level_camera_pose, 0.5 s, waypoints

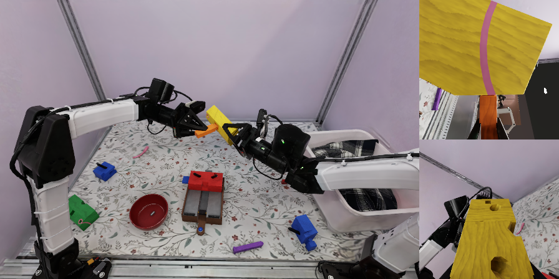R 57 370 477, -72 -3 69, 32 87 38, 60. L -23 361 476, 91 11 -41, 4 -99 -16, 16. Camera 649, 0 64 77, 100 1 0
R514593369428497569532587538060 L494590369591511459504401484016

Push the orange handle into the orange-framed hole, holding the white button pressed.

R511588364423492563527586544019 L496597374592517466513402485000
